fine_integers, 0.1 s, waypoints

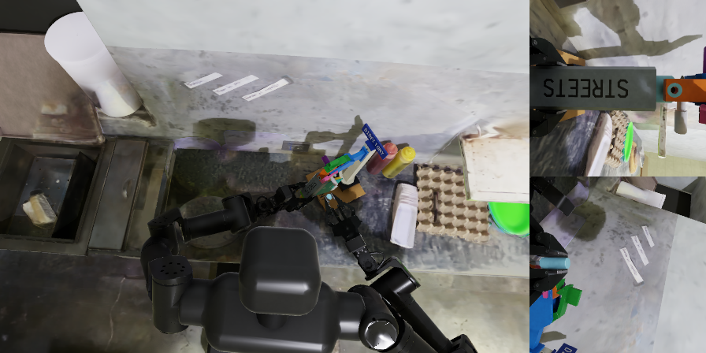R 319 -163 362, 85 52 1, 49 -80 34, 14. L 411 -129 137, 49 -84 -23, -86 -50 0, 48. Camera 37 29 1284, 34 2 -94, 8 -100 1
31939,-16344,36243,-19019,-9162,-21312,1358,41058,-12859,13733,17948,-10305,14192,4782

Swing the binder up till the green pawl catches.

31988,-16346,36253,-19023,-9197,-21365,0,38382,-8904,16275,20473,-11366,12138,441
